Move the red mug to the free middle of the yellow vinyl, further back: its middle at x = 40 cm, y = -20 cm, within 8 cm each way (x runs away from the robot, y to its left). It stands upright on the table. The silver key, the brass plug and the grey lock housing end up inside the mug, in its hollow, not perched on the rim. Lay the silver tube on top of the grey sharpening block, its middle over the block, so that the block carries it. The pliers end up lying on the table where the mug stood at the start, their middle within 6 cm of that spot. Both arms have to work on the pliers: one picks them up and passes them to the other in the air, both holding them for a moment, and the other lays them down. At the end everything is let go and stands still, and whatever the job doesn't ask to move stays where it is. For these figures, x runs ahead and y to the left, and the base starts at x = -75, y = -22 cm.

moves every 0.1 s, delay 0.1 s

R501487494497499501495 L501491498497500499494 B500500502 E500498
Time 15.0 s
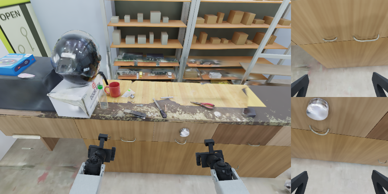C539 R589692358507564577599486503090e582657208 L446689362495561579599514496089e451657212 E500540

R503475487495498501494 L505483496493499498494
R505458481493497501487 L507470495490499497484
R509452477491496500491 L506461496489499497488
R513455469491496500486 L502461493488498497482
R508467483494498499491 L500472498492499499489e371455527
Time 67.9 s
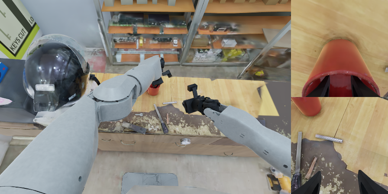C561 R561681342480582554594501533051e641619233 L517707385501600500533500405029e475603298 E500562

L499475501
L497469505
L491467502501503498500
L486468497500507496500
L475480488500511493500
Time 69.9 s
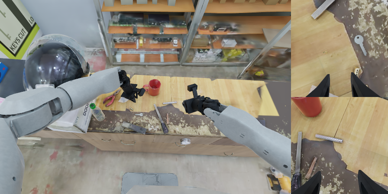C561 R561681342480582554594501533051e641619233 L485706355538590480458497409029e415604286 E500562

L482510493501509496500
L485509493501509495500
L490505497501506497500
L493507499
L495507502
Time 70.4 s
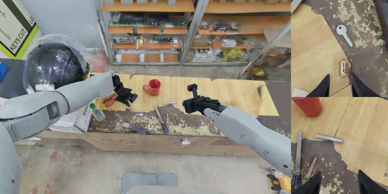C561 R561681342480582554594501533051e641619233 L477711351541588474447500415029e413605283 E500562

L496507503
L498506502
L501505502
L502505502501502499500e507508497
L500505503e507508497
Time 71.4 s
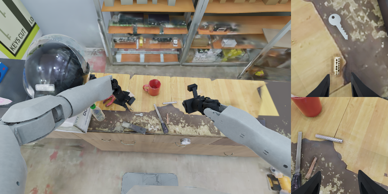C561 R561681342480582554594501533051e641619233 L475718350541588474447500415029e416609282 E500562

L502496504
L501497503
L500498502
L501498501
hold
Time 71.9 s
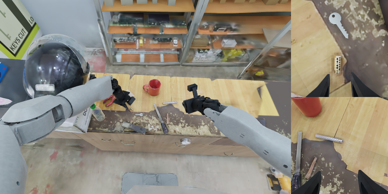C561 R561681342480582554594501533051e641619233 L474718350540588475446500416029e416609282 E500562

hold
L504502499501502499500
L509505498503504498500
L511507497503503498500
L509508497502502498500
L504509498
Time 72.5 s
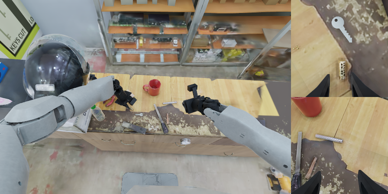C561 R561681342480582554594501533051e641619233 L478719350542588476443505418029e418610282 E500562

L500510499
L499508499
L500506499
L500503499500500500471
L500501500500500500471
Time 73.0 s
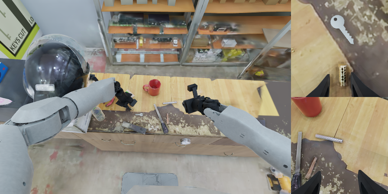C561 R561681342480582554594501533051e641619233 L478722350542588476443505418023e420612282 E500562

L500500500500500500484
L500500500500500500492
L500500500500500501492
L500500500500500501492
L501484501
L502469502
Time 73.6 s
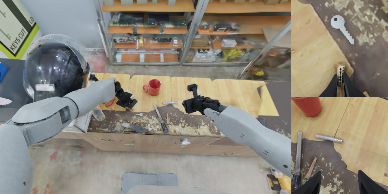C561 R561681342480582554594501533051e641619233 L479722350541588476443505418009e420611282 E500562

L513456511501496503492
L514450526503489507492
L525451536504486509492
L535455537503486509492e515490517
L540461535503486510492e526494519
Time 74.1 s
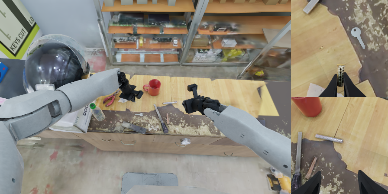C561 R561681342480582554594501533051e641619233 L485703360532594485459500409009e417605286 E500562

L547463532503487509492
L542473526502489509492
L535479527502489508492
L526484525502490507492
L523490522501491507492
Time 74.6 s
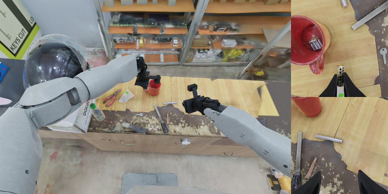C561 R561681342480582554594501533051e641619233 L503692372521597494477499403009e430602294 E500562

L522493520501491507492
L519496518501492506492
L519495514501494504492
L512496508501497502492
L507497507501497502492
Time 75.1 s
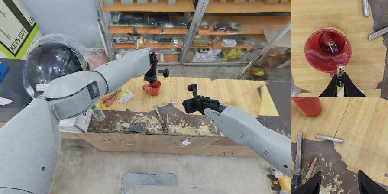C561 R561681342480582554594501533051e641619233 L513690380512599498490499400009e445601299 E500562

L506497507500496503492
L503498509500496503492
L504497509501497502492
L509496506501498501492
L509496505501498502492
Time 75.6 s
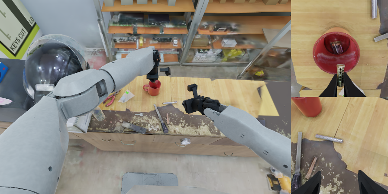C561 R561681342480582554594501533051e641619233 L514690383509600498496499400009e451601300 E500562

L507496506501497502492
L504496506
L502497504
L500497502
L499497502
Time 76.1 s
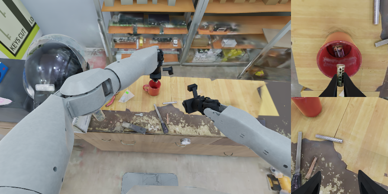C561 R561681342480582554594501533051e641619233 L517690384507600499498499400009e455600301 E500562

L499497502
L499497502
L499498502
L498498501
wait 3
L503512500
L505525500
L506536498
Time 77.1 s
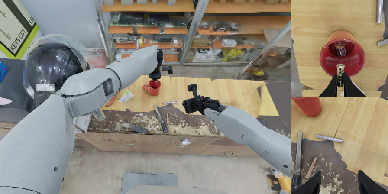C561 R561681342480582554594501533051e641619233 L515693387506600501500501400009e458601300 E500562

L509541492
L508528492
L505518494
L505514498
L500514501e531501495
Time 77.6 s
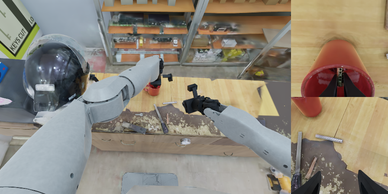C561 R561681342480582554594501533051e641619233 L517707385506600500498500400009e471605297 E500562

L500515498
L504511495499500500514e525499496
L506507494499501500507e517498497
L503503496499501500505
L501501498
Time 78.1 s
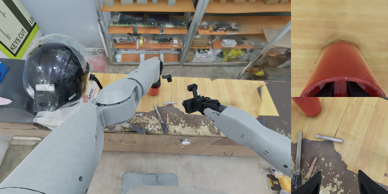C561 R561681342480582554594501533051e641619233 L518710385506600500498500400017e479606296 E500562

hold
hold
L500491499
L500482499
L499477500
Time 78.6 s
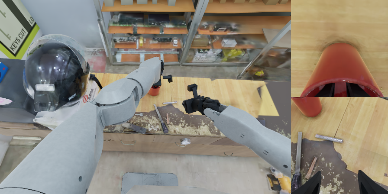C561 R561681342480582554594501533051e641619233 L520707384506600500497500400016e476606296 E500562

L493477502
L493471501
L496464499
L489473488500500499500
L480486478500499498500
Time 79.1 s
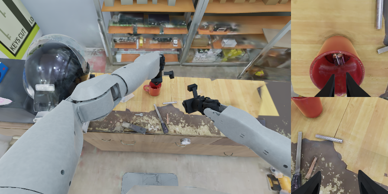C561 R561681342480582554594501533051e641619233 L519696383506600500497500400016e459605298 E500562

L472497469500499497500e439504488
L469507464499499497500e442507483
L469510464499499498500
L473509466499499497500
L485505478
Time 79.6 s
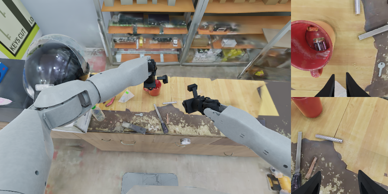C561 R561681342480582554594501533051e641619233 L507695367511599500499500400016e434607292 E500562

L487508480500500498504
L486512477500499498500
L484514469500500497500
L485514477
L481517477499499499506
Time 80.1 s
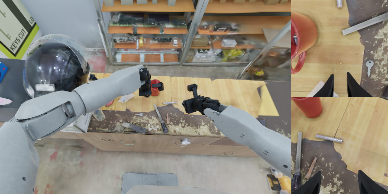C561 R561681342480582554594501533051e641619233 L503698358516599501499501400018e423610285 E500562

L483517476499499498506
L483517470499500497500
L488513478
L485515479499499499500
L488515480500499498500
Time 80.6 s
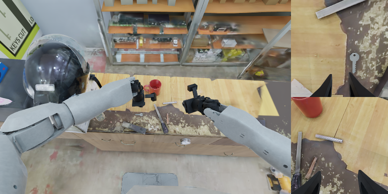C561 R561681342480582554594501533051e641619233 L493707346517599499500499400023e414614275 E500562

L489514480
L489514479499500498500
L491509487e493506486
L495509492e499506490
L499510496
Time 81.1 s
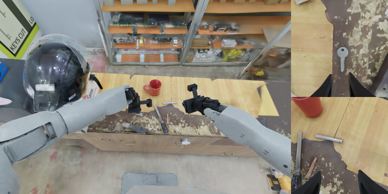C561 R561681342480582554594501533051e641619233 L489712340520598500501500400023e410616270 E500562

L500510497
L499509497
L501508497
L502508497
L501508498
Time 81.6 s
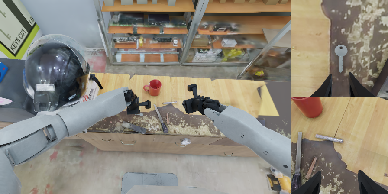C561 R561681342480582554594501533051e641619233 L488715340520598500501500400023e410617268 E500562

L501507498
L501505498
L502502499
L502500500
L502500500
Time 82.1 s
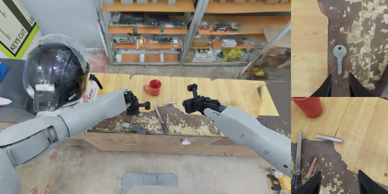C561 R561681342480582554594501533051e641619233 L488718339520598500501500400023e411618267 E500562

L502500500
hold
hold
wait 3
L504503500501501499500
L508507500502501499500
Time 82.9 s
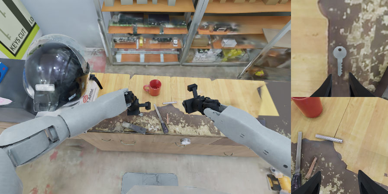C561 R561681342480582554594501533051e641619233 L488718339521598500501500400023e411619267 E500562

L509508499502501499500
L508505498
L504505499
L501506500
L500507501
